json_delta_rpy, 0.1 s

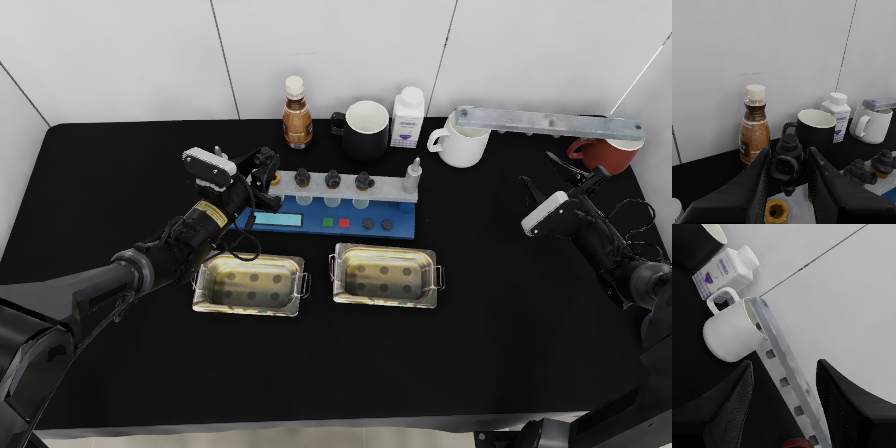R 418 -387 145, 96 27 -10, 22 -50 84, 49. L 458 60 161, 82 -56 -12, -56 -83 8, 27. Camera -1 -10 755, 49 -5 -87, -7 -100 2

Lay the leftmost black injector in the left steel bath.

{"right": {"position": {"x": -4.6, "y": 12.5, "z": 1.1}, "rotation": {"roll": 2.1, "pitch": 0.9, "yaw": 0.1}}, "left": {"position": {"x": -3.5, "y": 0.8, "z": 1.3}, "rotation": {"roll": -0.8, "pitch": 2.0, "yaw": 0.7}, "grip": 0.00}}
